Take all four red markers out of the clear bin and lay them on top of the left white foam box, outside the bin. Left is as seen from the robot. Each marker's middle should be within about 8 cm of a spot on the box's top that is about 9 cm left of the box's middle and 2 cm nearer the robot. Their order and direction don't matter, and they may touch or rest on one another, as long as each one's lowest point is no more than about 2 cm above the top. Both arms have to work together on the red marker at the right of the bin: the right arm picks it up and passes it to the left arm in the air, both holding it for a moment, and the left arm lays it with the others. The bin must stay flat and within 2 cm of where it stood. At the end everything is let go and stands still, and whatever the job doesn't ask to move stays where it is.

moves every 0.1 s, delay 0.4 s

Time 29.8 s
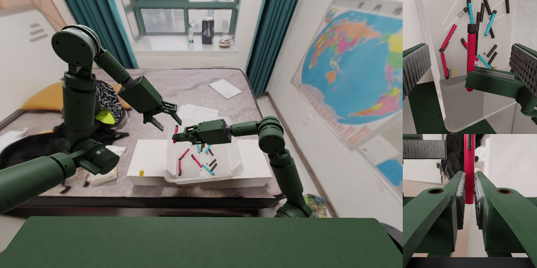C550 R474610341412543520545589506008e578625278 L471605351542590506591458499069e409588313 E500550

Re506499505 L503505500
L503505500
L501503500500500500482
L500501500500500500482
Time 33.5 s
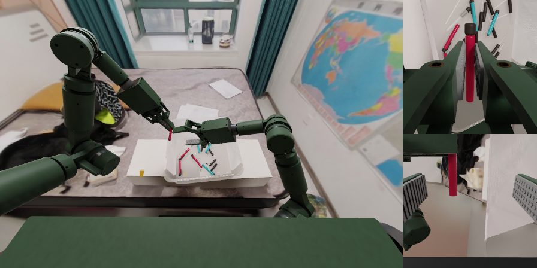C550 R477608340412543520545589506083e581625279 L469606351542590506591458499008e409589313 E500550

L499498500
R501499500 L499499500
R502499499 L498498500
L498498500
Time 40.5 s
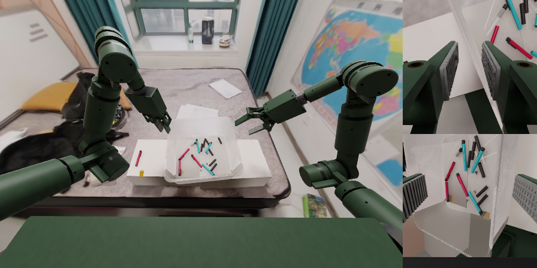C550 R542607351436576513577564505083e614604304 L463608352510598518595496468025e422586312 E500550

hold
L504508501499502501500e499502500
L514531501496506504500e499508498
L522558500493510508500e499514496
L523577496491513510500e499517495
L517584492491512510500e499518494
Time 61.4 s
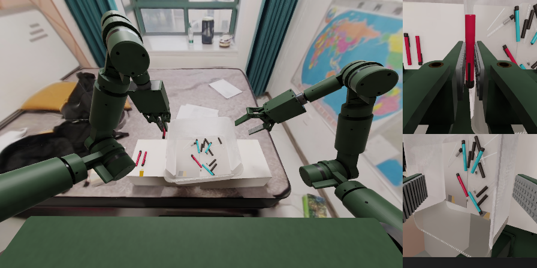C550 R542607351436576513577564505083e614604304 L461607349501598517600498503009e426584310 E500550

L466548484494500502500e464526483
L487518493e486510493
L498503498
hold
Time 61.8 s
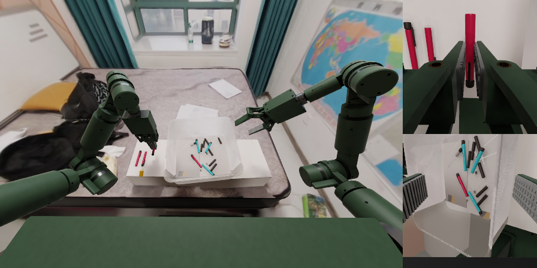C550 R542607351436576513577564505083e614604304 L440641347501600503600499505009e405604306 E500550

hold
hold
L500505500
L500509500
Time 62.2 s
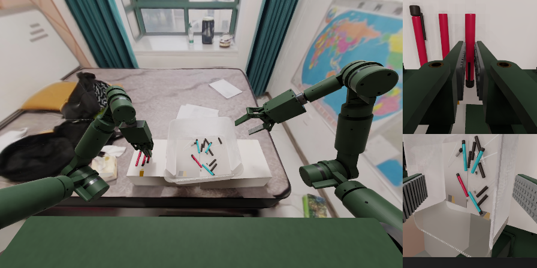C550 R542607351436576513577564505083e614604304 L434649344500600500600500504009e397609302 E500550

L499506500
L499505500
L500507500
L500505500
L500504500
L500505500
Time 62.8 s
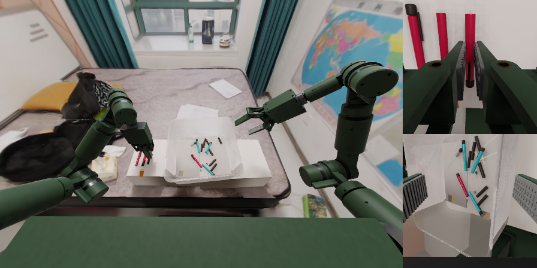C550 R542607351436576513577564505083e614604304 L434652344500600500600500504009e396611301 E500550

L500504500
L500503500
L500502500499500500518
L499501500499500500518
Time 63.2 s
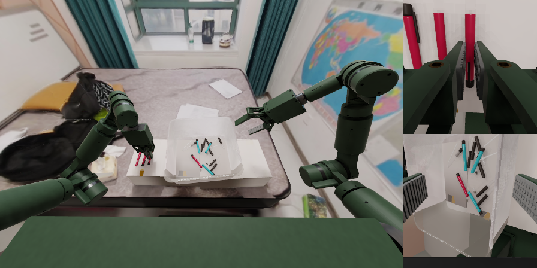C550 R542607351436576513577564505083e614604304 L435654344500600500600500504009e396611300 E500550

L500500500500500500514
hold
hold
hold
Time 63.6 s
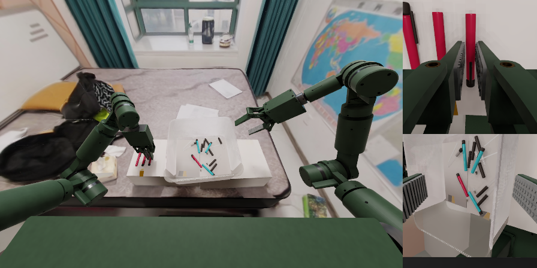C550 R542607351436576513577564505083e614604304 L434655344500600499600500504017e395612300 E500550

hold
L500494500
L500488500
L500486501
L500487501
L500493500
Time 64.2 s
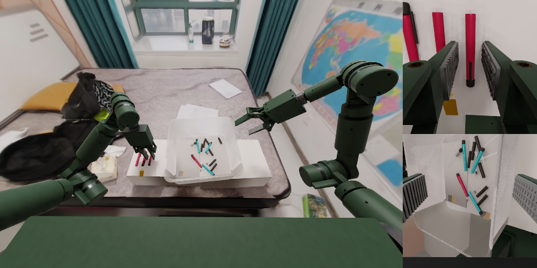C550 R542607351436576513577564505083e614604304 L434655344500600499600500504025e396611300 E500550

L501498500
hold
hold
hold
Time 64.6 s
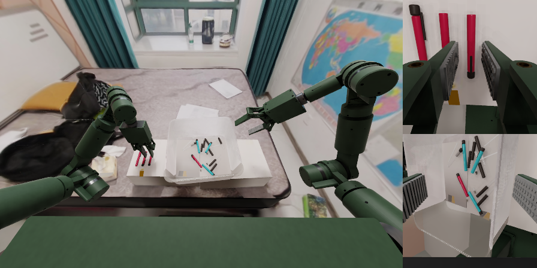C550 R542607351436576513577564505083e614604304 L434650344500600499600500504025e397609302 E500550

L506488505501497500500e508493505
L524458516504489500500e531474517
L542426521506482500500e554451526
L550409515507480501500e565435523
L545415503507483502500e558437512
L530441497505490502500e539456504
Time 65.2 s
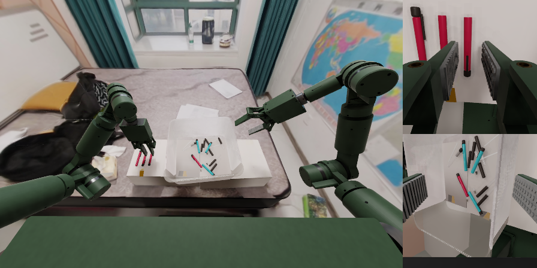C550 R542607351436576513577564505083e614604304 L437644346499600501600500510025e401605304 E500550

L512476498503497500500e515482500
L502496499
hold
hold
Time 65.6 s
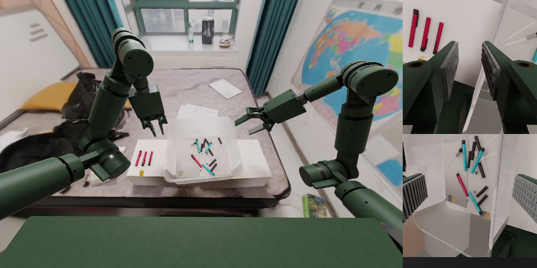C550 R542607351436576513577564505083e614604304 L455611350496600509593501536025e423583312 E500550

hold
L506505500e502500499
L521519500498497500500e505504497
L539537497497494499500e508509495
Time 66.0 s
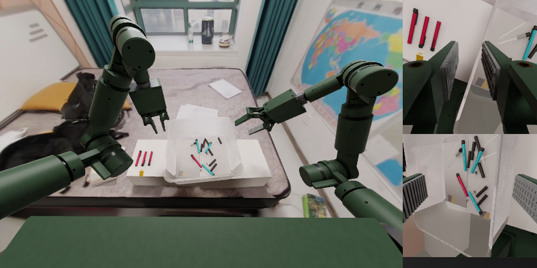C550 R542607351436576513577564505083e614604304 L457608350496599511593500537025e427580312 E500550

L551551492496492498500e511514492
L554558487495491498500e513515490
L552560482495490498500e513515490
L546558479496490498500e511514490
L534546482497492499500e509511492
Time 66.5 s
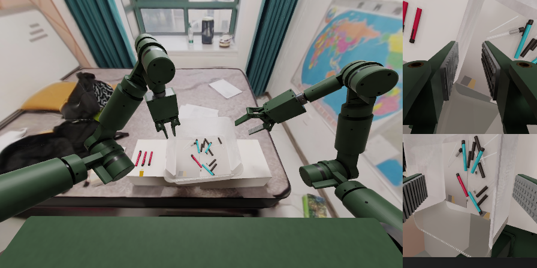C550 R542607351436576513577564505083e614604304 L469619349497600508590499544025e429583310 E500550

L519528488498495500500e506506495
L507510495e502502498
L501501499
hold
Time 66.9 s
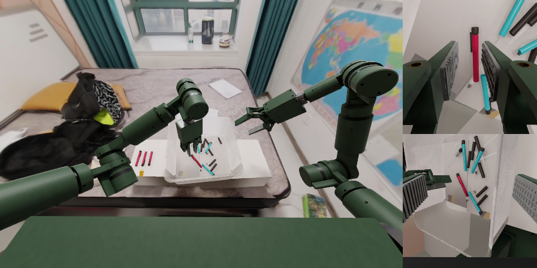C550 R542607351436576513577564505083e614604304 L491644342500600501582499557025e434588306 E500550

hold
hold
L500505499
L500509499499500499500
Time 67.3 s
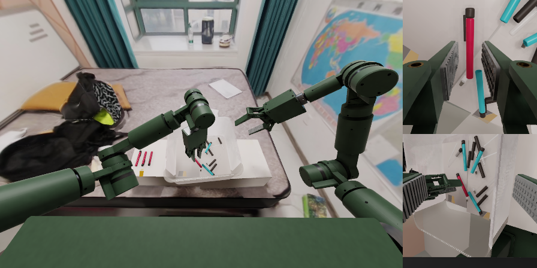C550 R542607351436576513577564505083e614604304 L494649340500600500581500559025e435590305 E500550

L500508499
L500507499
L500508500
L500505500
L500504500
L500505500
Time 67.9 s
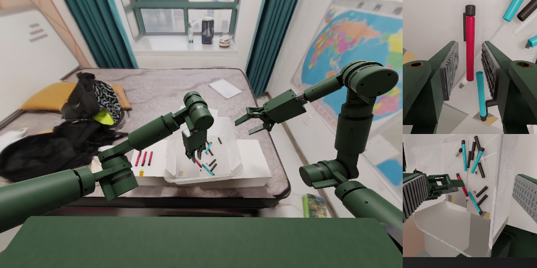C550 R542607351436576513577564505083e614604304 L495651339501600499581500559025e435591305 E500550

L500505500
L500504500
L500502500500500500482
L500500500500500500482
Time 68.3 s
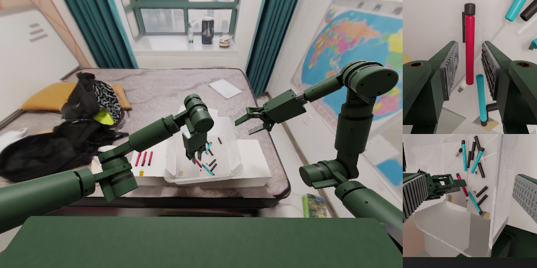C550 R542607351436576513577564505083e614604304 L495654339501600499581500559025e434592304 E500550

L500500500500500500489
hold
hold
hold
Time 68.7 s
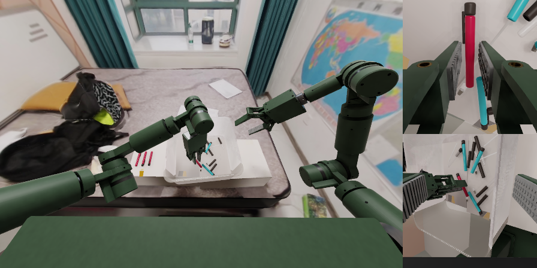C550 R542607351436576513577564505083e614604304 L495655339501600499581500559013e434593304 E500550

L500494500
L500488500
L500486500
L500487500
L500493500
hold
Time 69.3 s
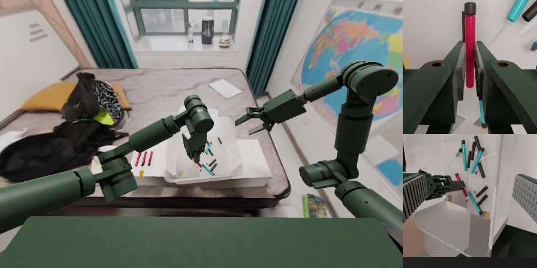C550 R542607351436576513577564505083e614604304 L494653339500600499581500559008e434592304 E500550

hold
hold
L490489507501503500500e494496505
L463460522502509500500e477485517
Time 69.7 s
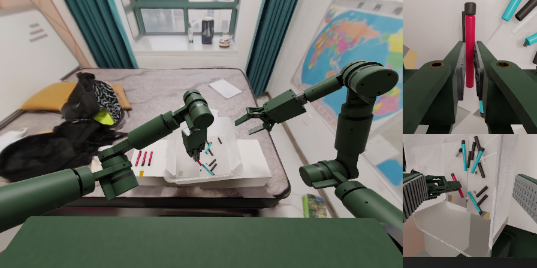C550 R542607351436576513577564505083e614604304 L494649339501600499581500559008e434590305 E500550

L435426534505515500500e459471527
L421406535509519500500e450461528
L424410527510518501500e453460521
L448438516508512501500e468470512
L480475506503504500500e487488504
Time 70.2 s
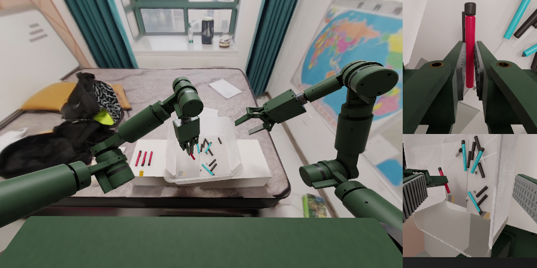C550 R542607351436576513577564505083e614604304 L483637345500600501586499550008e428586309 E500550

L497495501
hold
hold
hold
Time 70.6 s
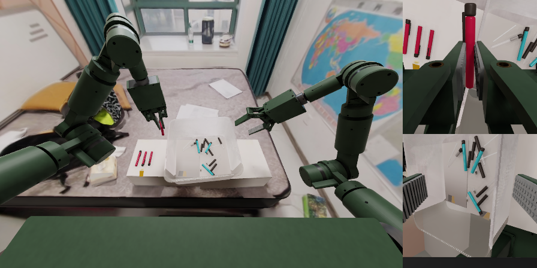C550 R542607351436576513577564505083e614604304 L457607354501599512595496530008e412573317 E500550

L495513501500502501500e493509500
L485545500498507501500e475529497
L474578492494512501500e456549491
L467595478492515502500e448557482
L468589467491515502500e451551477
L478560471493511501500e467532482
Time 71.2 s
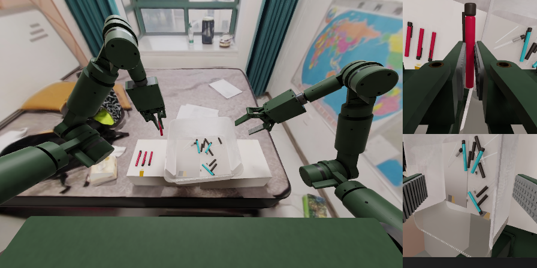C550 R542607351436576513577564505083e614604304 L455611355501599512596496527008e408576316 E500550

L489523488497503501500e487512492
L498504497
hold
hold
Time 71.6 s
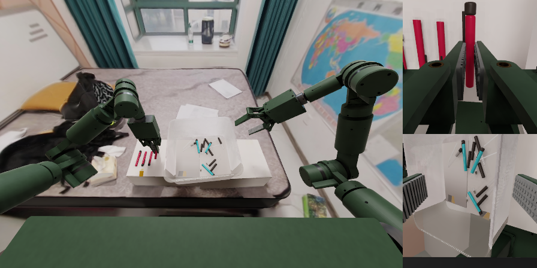C550 R542607351436576513577564505083e614604304 L443646345501600501600499506008e390595311 E500550

hold
L500504501
L501508501501501500500
L501506500
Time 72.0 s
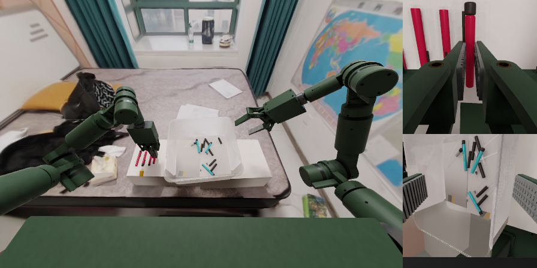C550 R542607351436576513577564505083e614604304 L442649343500600499600500505008e388598309 E500550

L500506499
L500507500e504509495
L499504500e506509496
L500504499
L501505500
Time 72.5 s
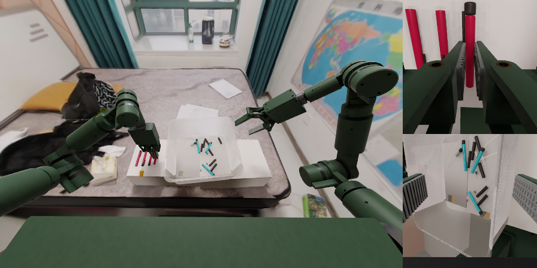C550 R542607351436576513577564505083e614604304 L442652344500600500600500504008e387599308 E500550

L500505500
L500503500
L500501500500500500518
L500501500500500500518
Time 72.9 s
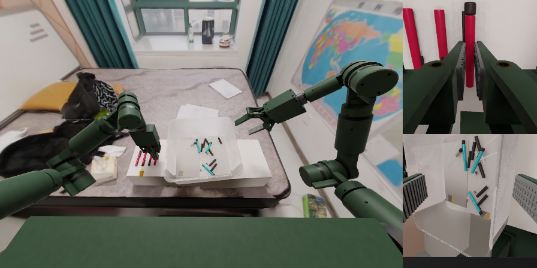C550 R542607351436576513577564505083e614604304 L442654344500600500600500504008e388602307 E500550

L500501500500500500515
hold
hold
hold
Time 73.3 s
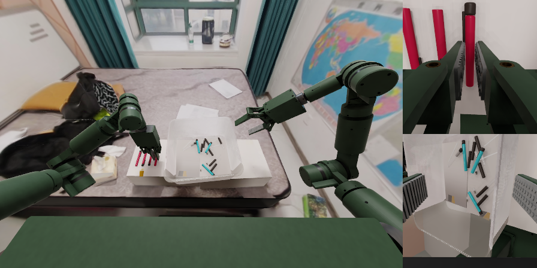C550 R542607351436576513577564505083e614604304 L442655344500600500600500504016e388602306 E500550

hold
L500494500
L500488500
L500485500e507497503
L500487500e507498502
L502493500
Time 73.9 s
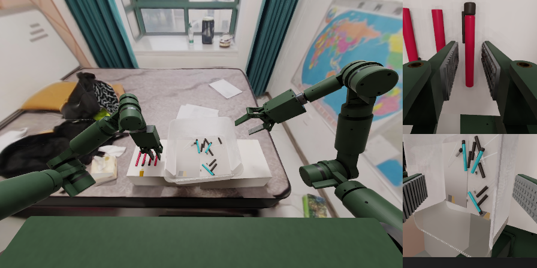C550 R542607351436576513577564505083e614604304 L442655344500600500600500504025e389602306 E500550

L501498500
hold
hold
L493492504500500498500e493497501
